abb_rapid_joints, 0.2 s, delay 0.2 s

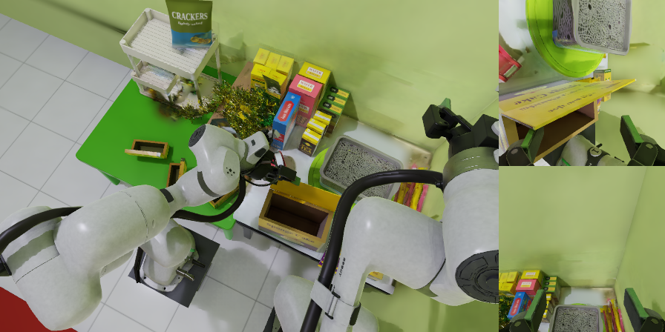R joints 0 -61 -4 -130 0 134 -2, 370 -290 741, 91 0 -42, 0 -100 0, 91. L joints -16 -42 -19 -169 -80 139 23, 303 -33 262, 21 -71 -68, 1 -69 72, 91. Camera -68 -78 1239, 35 17 -92, 43 -90 0
T_ROB_R: MoveAbsJ [0.5,-61.4,-4.4,-129.9,-0.2,133.8,-1.7], vmax, fine, tool0;
T_ROB_R: g_MoveTo 90.8;
T_ROB_L: MoveAbsJ [-15.7,-42.2,-19.0,-168.7,-80.4,139.5,22.9], vmax, fine, tool0;
T_ROB_L: g_MoveTo 90.8;

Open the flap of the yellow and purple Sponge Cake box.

T_ROB_L: MoveAbsJ [-12.3,-32.5,-36.8,-163.2,-81.0,163.5,13.2], vmax, fine, tool0;
